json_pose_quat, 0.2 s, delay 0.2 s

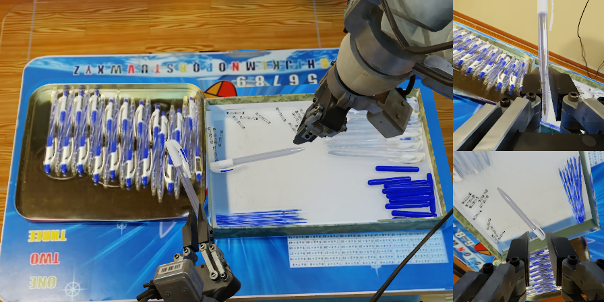R 588 -117 122, 8 34 -94, -94 34 4, 18. L 492 14 97, 100 5 -7, 7 -91 40, 9. Camera 88 -18 916, 51 0 -86, -1 -100 0
{"right": {"position": [0.588, -0.117, 0.122], "rotation": [0.132, -0.563, 0.808, 0.115], "gripper": 0.018}, "left": {"position": [0.492, 0.014, 0.097], "rotation": [0.126, 0.712, 0.168, 0.671], "gripper": 0.009}}

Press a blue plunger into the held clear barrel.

{"right": {"position": [0.595, -0.156, 0.102], "rotation": [0.077, -0.609, 0.787, 0.064]}, "left": {"position": [0.492, 0.014, 0.098], "gripper": 0.000}}
